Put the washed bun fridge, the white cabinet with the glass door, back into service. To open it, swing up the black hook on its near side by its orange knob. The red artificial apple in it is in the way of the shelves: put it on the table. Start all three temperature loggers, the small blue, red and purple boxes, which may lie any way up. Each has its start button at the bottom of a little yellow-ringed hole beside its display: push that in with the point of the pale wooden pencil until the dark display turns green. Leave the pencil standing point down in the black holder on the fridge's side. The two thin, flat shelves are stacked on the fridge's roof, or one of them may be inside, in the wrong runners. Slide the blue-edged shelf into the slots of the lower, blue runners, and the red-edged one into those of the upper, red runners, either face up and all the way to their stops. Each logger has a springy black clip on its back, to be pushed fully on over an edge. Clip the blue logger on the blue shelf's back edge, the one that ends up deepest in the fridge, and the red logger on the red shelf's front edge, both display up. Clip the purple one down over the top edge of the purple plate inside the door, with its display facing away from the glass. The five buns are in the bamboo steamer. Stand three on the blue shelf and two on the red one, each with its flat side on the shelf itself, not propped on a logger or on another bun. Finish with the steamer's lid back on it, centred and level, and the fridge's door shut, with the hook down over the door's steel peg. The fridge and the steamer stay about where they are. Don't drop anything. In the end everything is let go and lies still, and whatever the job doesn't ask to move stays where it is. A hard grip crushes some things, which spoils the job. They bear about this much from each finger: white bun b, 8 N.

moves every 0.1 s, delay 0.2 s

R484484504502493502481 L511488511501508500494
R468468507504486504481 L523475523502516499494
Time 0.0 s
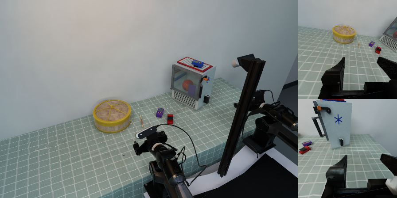C534 R629674493465537586592496539098 L494675424465542584589485544098

R455454512507482506472 L531460535505521499488
R450446516509482507480 L534450542508522499491
R447449517509483508472 L533450546509520500487
R445452517509484508481 L533452549509519500491
R450461514508486508485 L531459546508516500487
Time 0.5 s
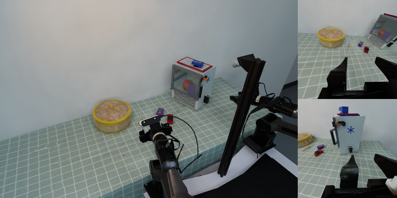C534 R613661497445530578581498558051 L505663436489541591597483520080

R455467512507489507493 L528466541508513500491
R458472510506490506500 L526471537507511500500
R471480507505493505500 L518479525506507500500
R475486510504496504500 L520481525505507500492
R475491513503497503500 L524483528505508500492
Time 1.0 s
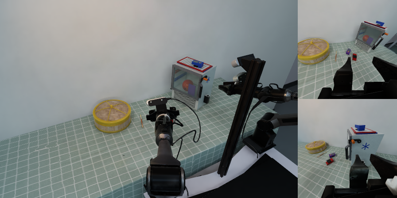C534 R595649501430520569570500571037 L515652452506535594598482500068

R471492516503497502500 L529481533505509499500
R479492512502498502500 L521484524505506499500
R488493508502499502500 L523486523505506499492
R495494504 L527489525505506499492
R497495503 L533487530506508500500
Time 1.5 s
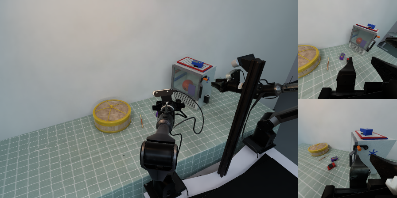C534 R587648505428518567568500574037 L524648461516532593598482490057

R497495502 L523488522505505500500
R497496502 L524491522505505500492
R497496501 L528493524505505500492
R499498501 L534494528505506500500
L524493521505504500500
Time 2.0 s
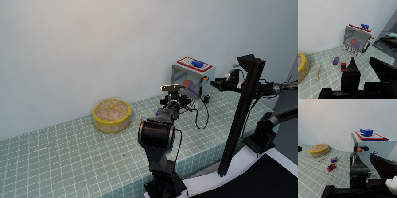C534 R587647506427516567568501574037 L536648471525530592597484480046

L524496520505503500494
L528499522505502501494
L533502526505502502500
L523499520505501501500
L523503518504500502500
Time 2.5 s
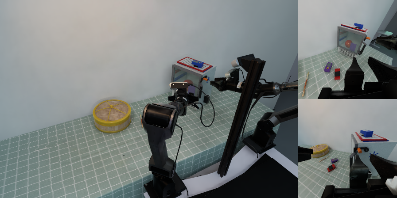C534 R587647506427516567568500574037 L548650480529528591595486474041

L527507519504500503500
L531510520504500504500
L522506516504500503500
L518505512504500503500
L516504510504499503500
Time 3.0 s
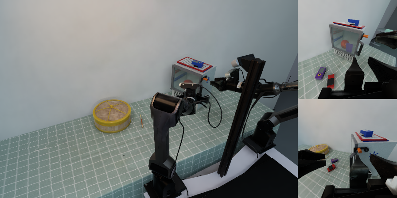C534 R587647506427516567568500574037 L558656487529528591596491472041

L516505509504499503500
L514504508503499503500
L511502507503499502500
L509500506503499501500
L508500505503499501500
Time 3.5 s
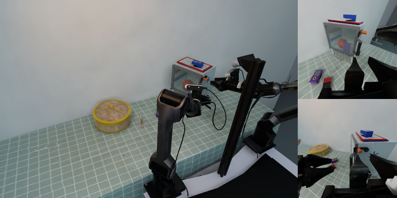C534 R587647506427516567568500574037 L564660490528528592596497471041

L507499505503499501500
L507500505
L508499505502499501500
L506498504
L503496503
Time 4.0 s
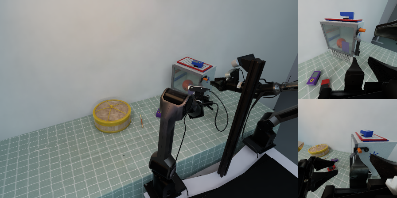C534 R587647506427516567568500574037 L567662491527528592596499472041

L501495502
L501495502
L501495502
L501495502
L501495501
L501497501
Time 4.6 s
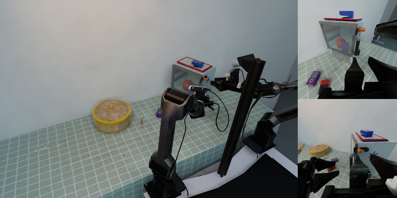C534 R587647506427516567568500574037 L567662492527528592596500472041

hold
hold
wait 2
R493502507
R486505514499500499500
R482505517
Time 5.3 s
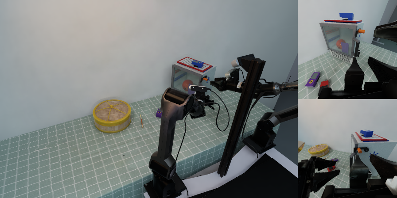C534 R586647506427516567568500574037 L568662492527527593596500473041

R482503517
R484502515
R486500513
R490498509
R495498506
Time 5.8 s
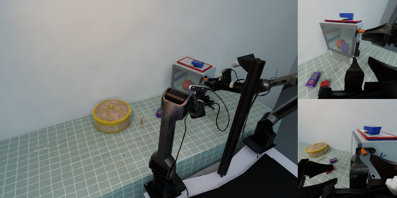C534 R579651513427520566567500574037 L568662492527527593596500473041

R498498504
R499498502
R500497502
R500497502
R500497502500501500495
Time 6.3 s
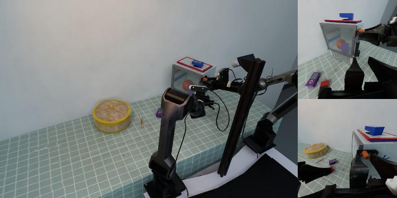C534 R577652514427519566567500574037 L568662492527527593596500473041

R501498501500500500495
R501500501500500500492
R501501500500500499492
R500501499500500499492
R500501499500500499492
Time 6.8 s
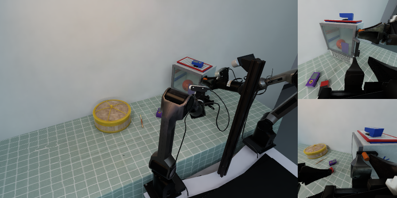C534 R577651514427518566567500574026 L568662492527527593596500473041

R501501500500500500492
R501500500500500500492
R500500500500500500492
R500500499500500500494
R499500498500500500495
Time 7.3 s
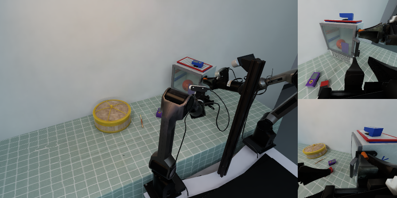C534 R578651515428519567568499574013 L568662492527527593596500473041

R499500498500500500495
R499500498500499500495
R502493502500499500506
R505486505
R508482508
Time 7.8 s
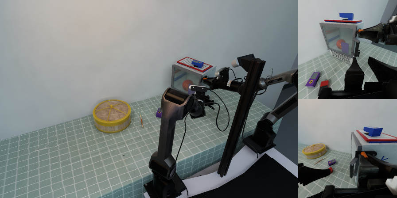C534 R578651515428519567568500573013 L568662492527527593596500473041

R511481511
R514486514 L502501512
R514490515 L504503521
R511494512 L504503520
R510498510 L503505519
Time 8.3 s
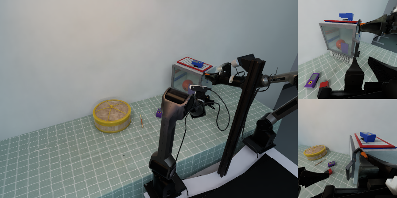C534 R581645519427519566567501574013 L569661495527526593596500472041

R509501510 L504505516
R509502509 L504505515
R508502508 L504505513
R506503507 L502505511
R505502505 L501504507
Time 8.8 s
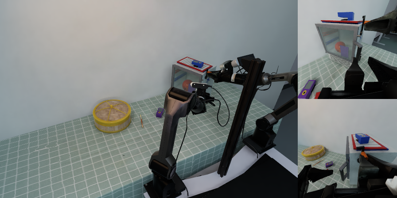C534 R584644522427519566567500574013 L571662502526525593596500473041

R505503505 L500503503
R506505506 L499503501
R507506507 L499503500
R506506506 L499502500
R504505504 L499502500
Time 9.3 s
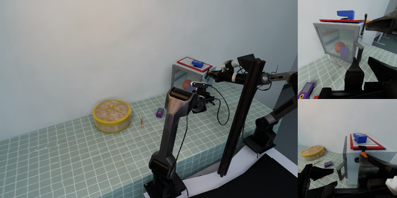C534 R586645524427519566567499574013 L571663503527526593596500473041

R503504503 L499502500
R502504502
R502503502
R502503502
R502503502
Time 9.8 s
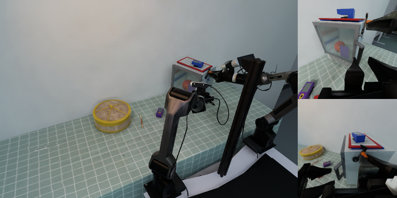C534 R587645525427519566567499574013 L571664503527527593596500472040

R501502501499500500517
R500502500499500500517
R500502500499501500510
hold
hold
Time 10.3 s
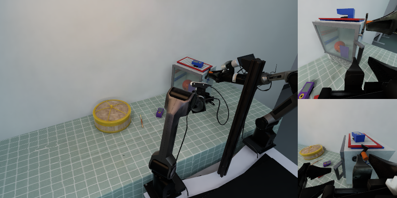C534 R587646525427519566567499574029 L571664503527527592596500472040

R501502501
R501502501
hold
hold
hold
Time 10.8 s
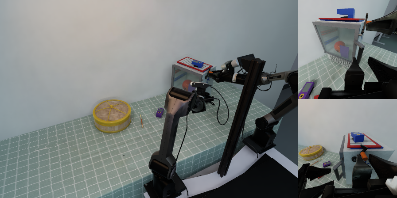C534 R587646525428519566568500574029 L571664503527527592596500472040

hold
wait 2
R509498491 L502502508
R518496482 L505504515501499500500
R527492474 L506505518
R530490470501499499500 L505506517
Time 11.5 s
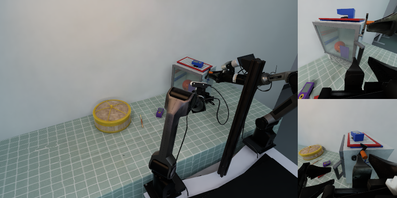C534 R589646523428519567568501573029 L571663505527526593596500472040

R527491472 L504505514
R515493480 L503504510
R505496489 L502504506
R501497495 L502503504
R500497497 L502503502
